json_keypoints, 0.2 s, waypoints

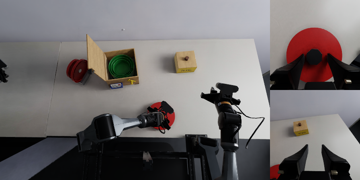R 244 -351 253, 74 -16 -65, -21 -98 1, 36. L 149 -101 49, 25 -26 -93, -73 -69 0, 64. Camera -1 1 1031, 30 5 -95, 1 -100 -5
{"right": {"points": [155.5, -331.8, 331.8, 250.0, -323.6, 253.1, 238.4, -378.5, 253.5]}, "left": {"points": [118.9, -69.1, 160.9, 118.3, -129.8, 49.2, 179.2, -72.0, 49.0]}}

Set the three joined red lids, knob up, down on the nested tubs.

{"right": {"points": [155.5, -331.7, 331.8, 250.0, -323.4, 253.0, 238.3, -378.7, 253.5]}, "left": {"points": [122.5, -70.1, 162.8, 122.9, -132.0, 51.6, 183.4, -72.7, 51.1]}}
